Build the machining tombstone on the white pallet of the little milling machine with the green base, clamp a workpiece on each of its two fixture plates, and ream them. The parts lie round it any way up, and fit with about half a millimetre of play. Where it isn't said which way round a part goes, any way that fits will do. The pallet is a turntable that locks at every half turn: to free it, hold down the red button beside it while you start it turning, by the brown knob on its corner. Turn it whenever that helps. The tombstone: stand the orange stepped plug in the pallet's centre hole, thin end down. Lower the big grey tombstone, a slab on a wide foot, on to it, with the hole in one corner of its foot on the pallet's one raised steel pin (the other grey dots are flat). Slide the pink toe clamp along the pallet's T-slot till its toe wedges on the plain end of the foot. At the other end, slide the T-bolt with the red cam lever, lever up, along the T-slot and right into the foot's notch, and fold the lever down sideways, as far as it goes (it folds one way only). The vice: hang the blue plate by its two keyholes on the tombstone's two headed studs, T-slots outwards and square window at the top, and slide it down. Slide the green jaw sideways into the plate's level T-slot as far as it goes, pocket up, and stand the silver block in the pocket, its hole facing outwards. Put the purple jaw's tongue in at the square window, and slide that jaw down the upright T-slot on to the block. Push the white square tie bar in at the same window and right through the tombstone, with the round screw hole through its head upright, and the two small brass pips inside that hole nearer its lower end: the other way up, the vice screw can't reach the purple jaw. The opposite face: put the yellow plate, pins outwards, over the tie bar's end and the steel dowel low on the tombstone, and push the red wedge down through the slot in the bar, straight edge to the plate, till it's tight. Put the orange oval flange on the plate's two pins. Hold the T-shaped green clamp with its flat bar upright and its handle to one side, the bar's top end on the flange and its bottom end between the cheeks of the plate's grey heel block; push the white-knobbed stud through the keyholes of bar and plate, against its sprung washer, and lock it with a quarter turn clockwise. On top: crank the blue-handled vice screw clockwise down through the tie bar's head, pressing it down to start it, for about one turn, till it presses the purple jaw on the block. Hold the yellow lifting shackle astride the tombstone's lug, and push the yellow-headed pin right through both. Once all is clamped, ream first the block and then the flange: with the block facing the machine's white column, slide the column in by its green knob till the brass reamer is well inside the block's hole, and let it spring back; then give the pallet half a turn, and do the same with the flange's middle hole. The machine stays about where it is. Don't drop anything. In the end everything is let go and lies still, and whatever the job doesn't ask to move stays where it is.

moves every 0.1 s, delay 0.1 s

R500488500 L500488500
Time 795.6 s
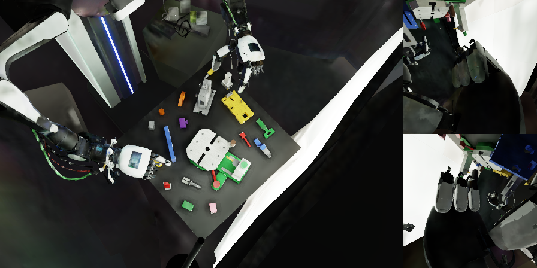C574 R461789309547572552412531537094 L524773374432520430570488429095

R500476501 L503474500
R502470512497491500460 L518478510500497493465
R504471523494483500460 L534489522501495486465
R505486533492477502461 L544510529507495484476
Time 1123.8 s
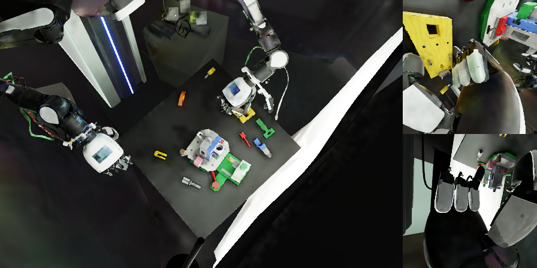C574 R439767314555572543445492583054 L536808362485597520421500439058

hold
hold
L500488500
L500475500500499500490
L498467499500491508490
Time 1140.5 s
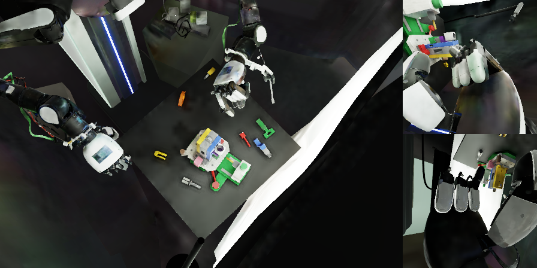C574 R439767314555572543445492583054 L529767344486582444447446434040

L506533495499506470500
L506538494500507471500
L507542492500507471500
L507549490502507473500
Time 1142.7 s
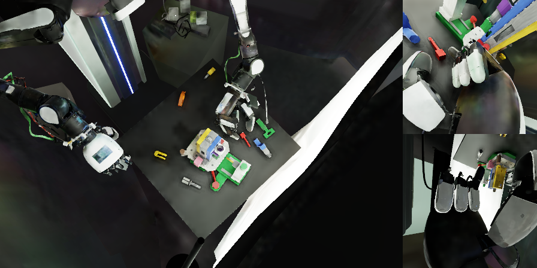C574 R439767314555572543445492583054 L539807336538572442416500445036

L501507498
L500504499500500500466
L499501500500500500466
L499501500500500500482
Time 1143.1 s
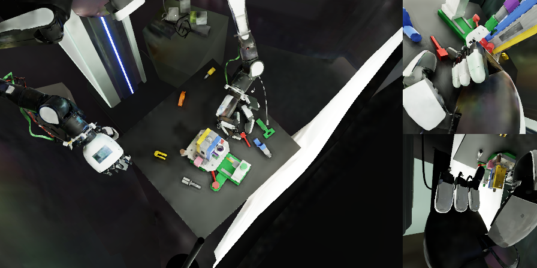C574 R439767314555572543445492583054 L539808336538572442417500445017

L499501500500500500491
L499501500500500500491
L499501500500500500491
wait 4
L499488500
L500475500
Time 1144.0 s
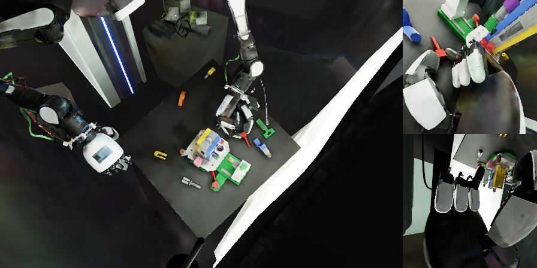C574 R439767314555572543445492583054 L539808336539572443417500445013

L496457499499502505491
L496443498498503510491
L491437497501504515491
L485436496504506519491
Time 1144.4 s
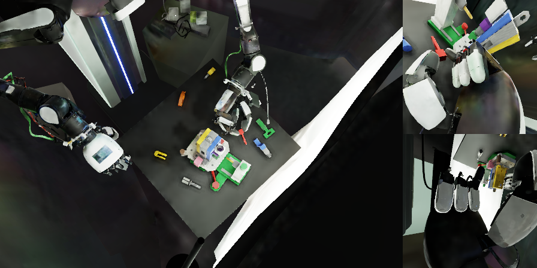C574 R439767314555572543445492583054 L535794335527578444416491447013

L481439494506506519491
L481444493508505518491
L480450493510504516491
L479454492512504515491
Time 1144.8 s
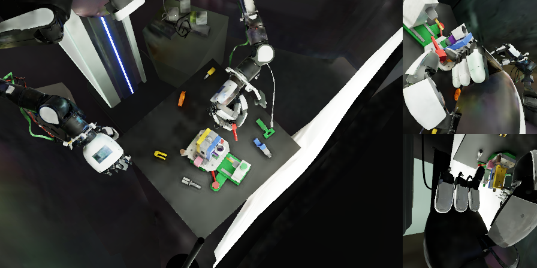C574 R439767314555572543445492583054 L527773333499589455417474450013

L479459492514503513491
L478463490516502512491
L476468489518501511491
L475471488520500509491
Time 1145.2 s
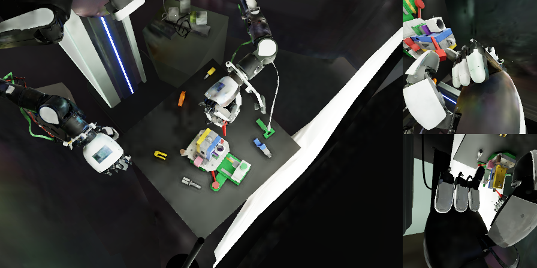C574 R439767314555572543445492583054 L518759332478595480423470444013

L475475487522497507491
L475478486524495505491
L475486487524492504491
L476492487524490503491
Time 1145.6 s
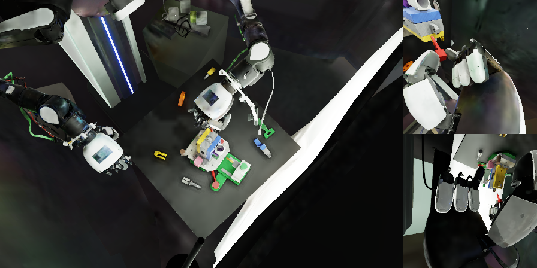C574 R439767314555572543445492583054 L509752329467593512430484430013

L479503488522490501491
L483511489520489499491
L489520492512493499491
L495525494505498499491
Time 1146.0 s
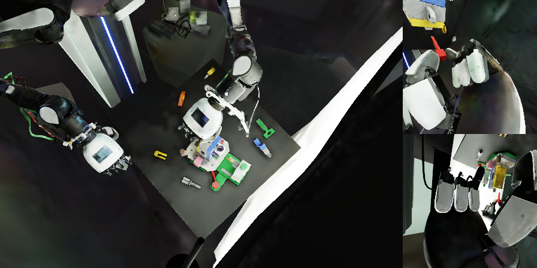C574 R439767314555572543445492583055 L501754326461585535442506419013

L499517498
L503506500
L502498499
L501497499
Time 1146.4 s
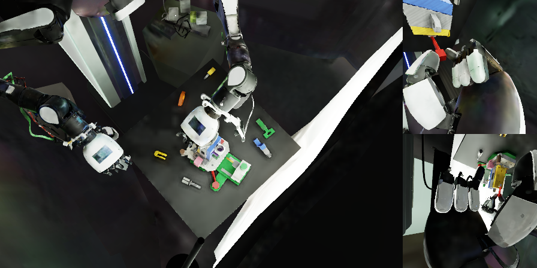C574 R439767314555572543445492583055 L500760326461584538443510419013

L501498499
L502498499
hold
hold
hold
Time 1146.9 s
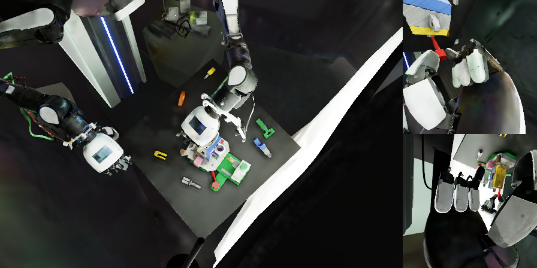C574 R439767314555572543445492583055 L500759326461584538443510419013

hold
L501500500499500499491
L502499499
L503499498499499499491
L503499498499498498491
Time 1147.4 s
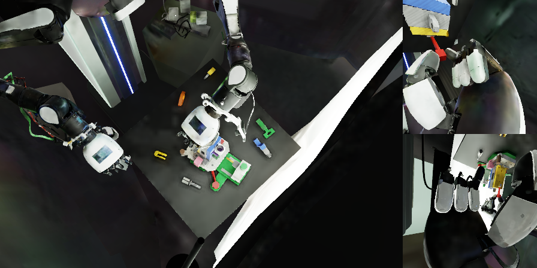C574 R439767314555572543445492583055 L501759325461584537443509418013

L502500499
hold
hold
hold
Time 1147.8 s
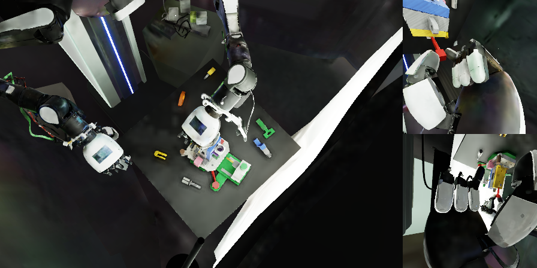C574 R439767314555572543445492583055 L501759325462585535445509417013

hold
L501502499
L501503499
L499504500
L499504501
L500505501
L502505502
L502506501
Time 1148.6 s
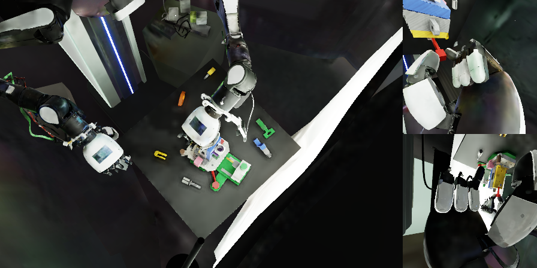C574 R439767314555572543445492583055 L501760325462586535445509417013

L500507500
L499508499
L500509500
L500509500
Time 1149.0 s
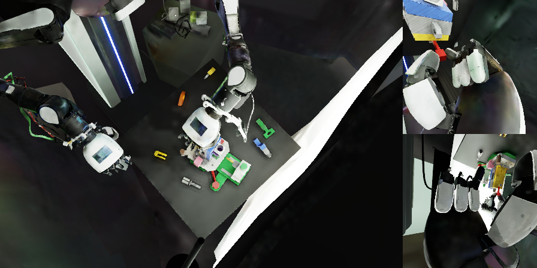C574 R439767314555572543445492583055 L501762325462586535445509417013

L500508500
L500508500
L500509500
L500509500
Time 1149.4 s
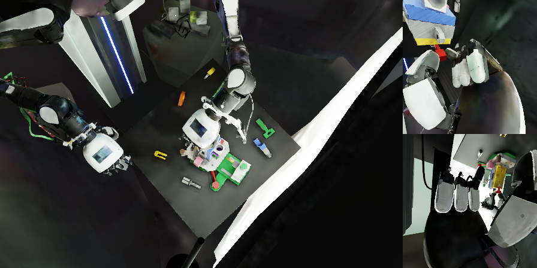C574 R439767314555572543445492583055 L501765325462586535445509417013

L500507500
L500506500
L500504500
L501503500
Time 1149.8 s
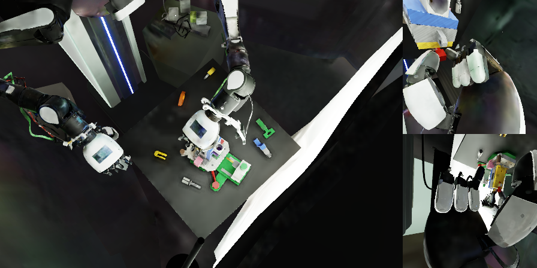C574 R439767314555572543445492583055 L501767325462585535445509417013

L501502500
L500502500
L500502500
L500502500
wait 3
L501503501
L501506502
L502508502501500499491
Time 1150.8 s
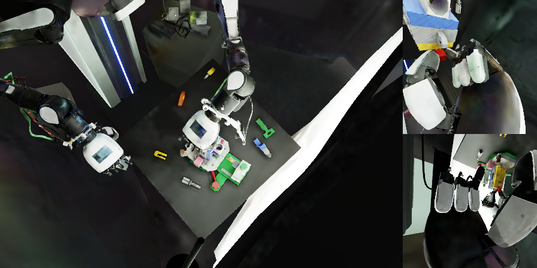C574 R439767314555572543445492583055 L501768325461585535445508417013

L502507502
L503509503
L503511504502501497491
L504513505503501497491
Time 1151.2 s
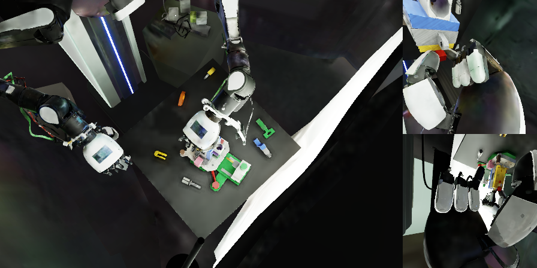C574 R439767314555572543445492583055 L501768325461585534445508417013

L504514505503501497491
L506517506503501497491
L507519507503501496491
L507521508504501496491
L507521508504501495491
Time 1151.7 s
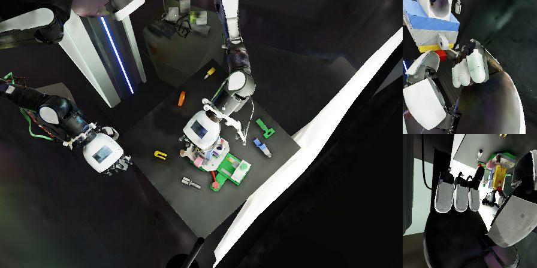C574 R439767314555572543445492583055 L501768325461585534445508417013

L500500500500500500491
hold
L501503501
L501503501
L501503501501500499517
L501503501501500499517
L501503501501500499511
L501503501500501499508
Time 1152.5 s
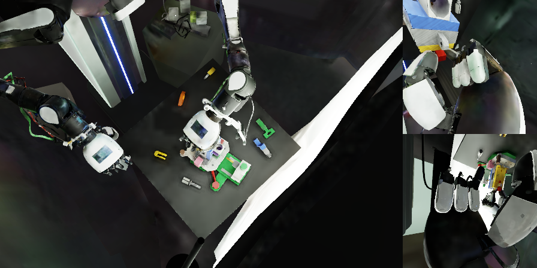C574 R439767314555572543445492583055 L501768324460585534445508417017

L501503501500501499506
L501503501501500499506
L501503501501500500505
L501502501500500500505
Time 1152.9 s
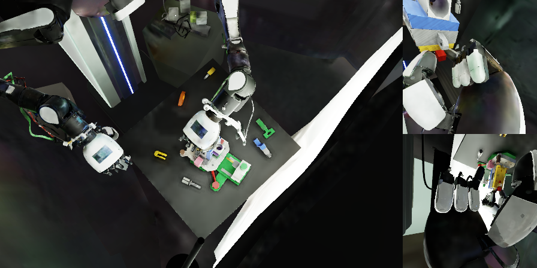C574 R439767314555572543445492583055 L501768324461585534444508417019

L501502501500500499505
L501503501500500499505
L501503501500500500505
L501502501500500500505
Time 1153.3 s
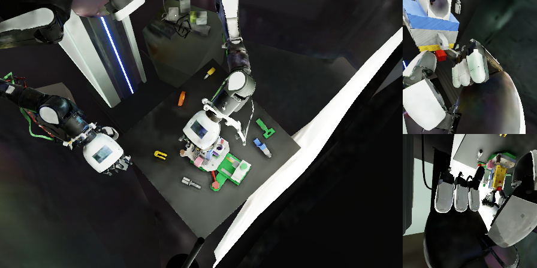C574 R439767314555572543445492583055 L501768324461585534444508417019

L501502501501500500505
L501502501
L501502501
L501502501
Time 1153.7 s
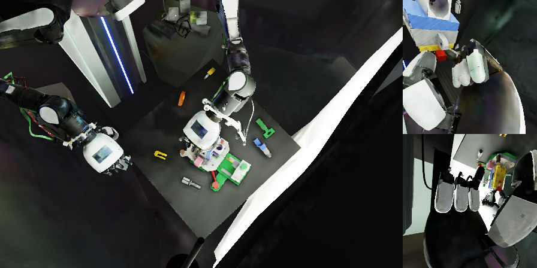C574 R439767314555572543445492583055 L501768324460585534445507417019

L501502500
L500495502
L498488504
L498484503
L496480502
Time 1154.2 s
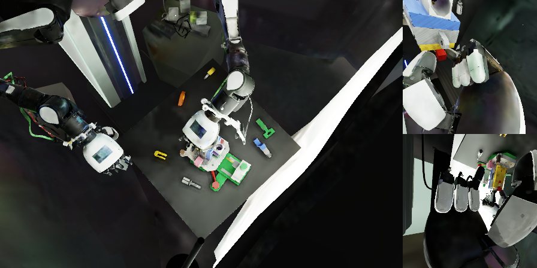C574 R439767314555572543445492583055 L501768325463586536445511417020

L497483501499501501478
L498488500499500501478
L498492499499500502489
L499493499
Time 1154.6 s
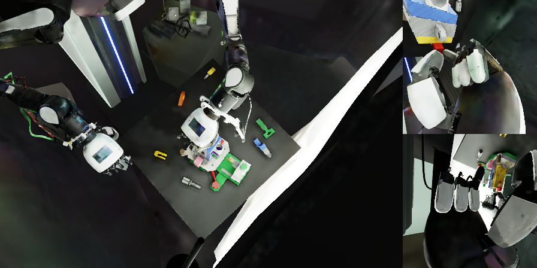C574 R439767314555572543445492583055 L501765326463586536444511418000

L498493499
L498493499
L498494499
L499496499
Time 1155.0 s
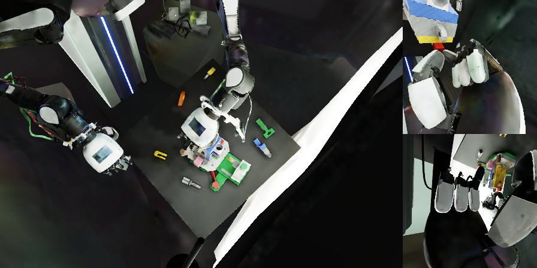C574 R439767314555572543445492583055 L501764326462585536444510418000

L500497499
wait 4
L500502500
L500504500
L499506500
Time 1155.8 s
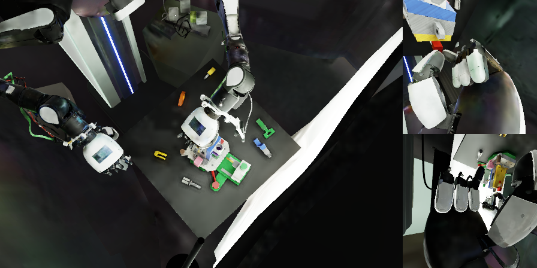C574 R439767314555572543445492583055 L500764326462585536444509418000

L500506500
L501507502
L502507502501500499500
L503509503
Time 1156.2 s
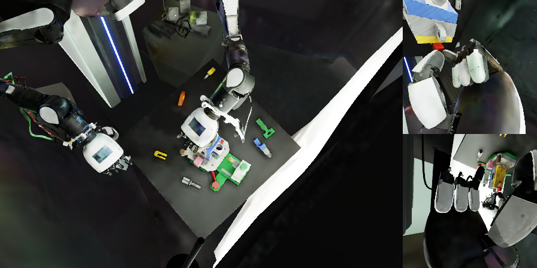C574 R439767314555572543445492583055 L500765326462585536444509418000

L503509503501500498500
L503511504502500497500
L505513505503500497500
L506515506503500497500
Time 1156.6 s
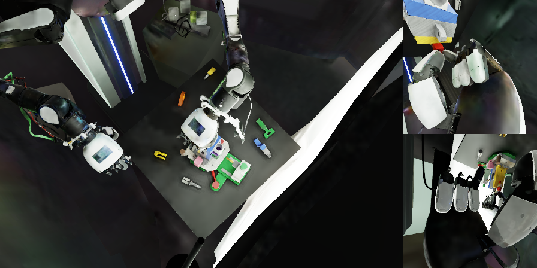C574 R439767314555572543445492583055 L500765326462585535444509418000

L507517507504501496500
L507519508504501496500
L508521509505501495500
L509523510505501495500
L509525511506501495500
L509525511506501495500
L500500500500500500500
hold
L502504501
L502504502
R506505508506499500523 L501491502
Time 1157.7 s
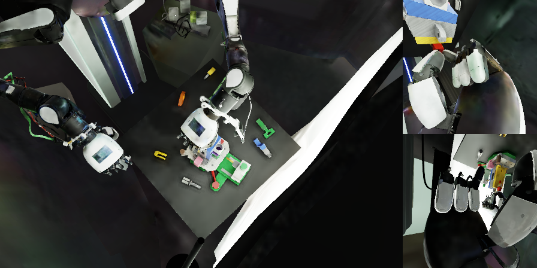C574 R439767314555572543445492583055 L500765326462585535444509418000

R512509517511499500523 L501478502
R516511522519502499518 L510476511502493506540
R516511522524505499511 L516478520504486513540
R514511520527508500508 L527494530508480515540
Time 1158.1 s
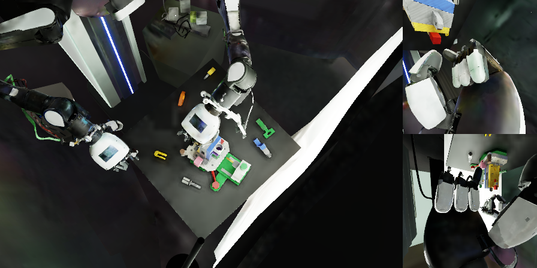C574 R443770321558560555447477581071 L501758328455582536448509415012

R513511518528510501506 L532507534511477515540
R512511517527511503505 L530513534511476516530
R512511516527511504500 L529514533511477516520
R512510517527512505500 L528514532512477516512
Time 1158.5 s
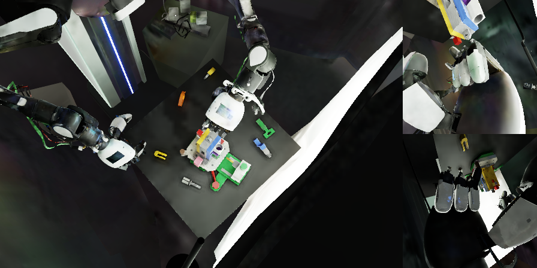C574 R450773330569533565460443572074 L511760342425560528476515404050

R511510516527513505500 L527515532512476516508
R510511517526514506500 L527516532512476515506
R509511516526514507500 L527516533512476515505
R509510516525514507500 L527515533511476514505
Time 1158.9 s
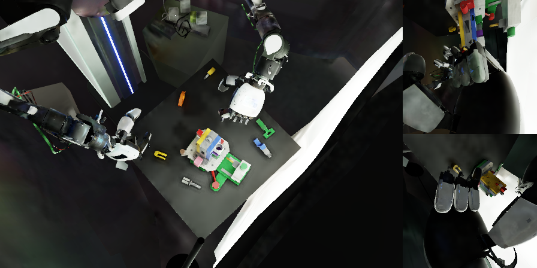C574 R454775336579515559475420555075 L519764352409539512500528404053

R509510516525515507500 L527515533512475514505
R508510517525515508500 L527516535512475513505
R508510517525515509500 L528516535512475512500
R508510517525515509500 L529515537512474512500
